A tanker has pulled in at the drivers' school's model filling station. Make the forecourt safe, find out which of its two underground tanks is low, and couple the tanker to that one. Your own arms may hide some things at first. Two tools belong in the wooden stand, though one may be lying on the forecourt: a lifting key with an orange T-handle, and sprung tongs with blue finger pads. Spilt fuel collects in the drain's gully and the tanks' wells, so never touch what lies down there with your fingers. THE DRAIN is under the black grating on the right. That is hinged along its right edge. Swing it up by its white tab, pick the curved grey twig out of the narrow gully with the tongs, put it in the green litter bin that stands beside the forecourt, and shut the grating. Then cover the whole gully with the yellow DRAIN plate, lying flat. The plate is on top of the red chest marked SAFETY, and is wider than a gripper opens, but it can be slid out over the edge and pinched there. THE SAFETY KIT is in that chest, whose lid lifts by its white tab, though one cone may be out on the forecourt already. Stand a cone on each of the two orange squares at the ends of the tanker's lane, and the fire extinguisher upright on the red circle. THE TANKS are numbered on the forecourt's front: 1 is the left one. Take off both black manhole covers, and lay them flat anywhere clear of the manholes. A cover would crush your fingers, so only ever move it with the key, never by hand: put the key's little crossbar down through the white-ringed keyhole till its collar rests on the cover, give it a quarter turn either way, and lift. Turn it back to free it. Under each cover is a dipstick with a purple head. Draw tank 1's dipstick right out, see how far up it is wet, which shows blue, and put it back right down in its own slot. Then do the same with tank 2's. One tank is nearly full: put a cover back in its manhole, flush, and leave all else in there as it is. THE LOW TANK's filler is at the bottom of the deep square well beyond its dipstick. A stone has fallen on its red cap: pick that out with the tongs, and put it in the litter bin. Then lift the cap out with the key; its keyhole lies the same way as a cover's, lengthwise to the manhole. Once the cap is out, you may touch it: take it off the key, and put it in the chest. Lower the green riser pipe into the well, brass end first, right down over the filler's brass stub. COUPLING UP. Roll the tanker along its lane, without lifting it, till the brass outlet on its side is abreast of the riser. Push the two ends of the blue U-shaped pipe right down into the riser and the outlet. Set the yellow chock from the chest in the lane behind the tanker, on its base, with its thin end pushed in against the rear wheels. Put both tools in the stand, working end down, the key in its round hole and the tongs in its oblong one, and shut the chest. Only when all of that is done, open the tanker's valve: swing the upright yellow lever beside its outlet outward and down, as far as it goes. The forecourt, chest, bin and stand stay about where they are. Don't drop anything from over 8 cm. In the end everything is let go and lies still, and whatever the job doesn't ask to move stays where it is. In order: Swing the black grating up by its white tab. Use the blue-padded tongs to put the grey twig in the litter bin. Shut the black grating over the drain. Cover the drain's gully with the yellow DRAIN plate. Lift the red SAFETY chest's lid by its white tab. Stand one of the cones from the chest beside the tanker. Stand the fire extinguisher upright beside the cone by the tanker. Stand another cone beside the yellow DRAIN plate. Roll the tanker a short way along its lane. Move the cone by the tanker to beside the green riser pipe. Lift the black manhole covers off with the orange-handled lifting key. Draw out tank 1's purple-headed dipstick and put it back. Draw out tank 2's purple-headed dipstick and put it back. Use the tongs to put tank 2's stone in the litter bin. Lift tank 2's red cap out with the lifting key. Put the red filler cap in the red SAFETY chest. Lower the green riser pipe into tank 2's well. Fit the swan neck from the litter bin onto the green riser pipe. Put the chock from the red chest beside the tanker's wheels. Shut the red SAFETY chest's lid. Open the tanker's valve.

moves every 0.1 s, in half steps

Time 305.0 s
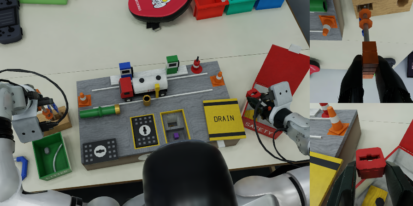C563 R568690356461545581592512537032e585636287 L421662334491589545403501478013e434616273

R549516513488550500490 L448510507501496504490
R547516513488548500490 L450510507501496506490
R541518510486548502490 L455512505501496506490
R541520510484546502490 L459512506501496504490
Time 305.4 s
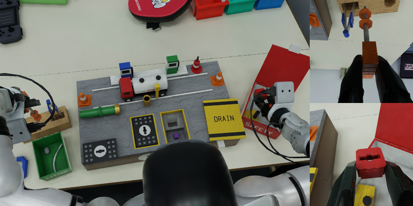C563 R574693358485551584599513510032e585636287 L413665334488588545404501473013e434618275

R535522507482546501490 L465512507499496504490
R535522507480544501490 L467512507499496504490
R531518509477540503490 L469512506499496504490
R528512514475536502490 L469512506499496504490
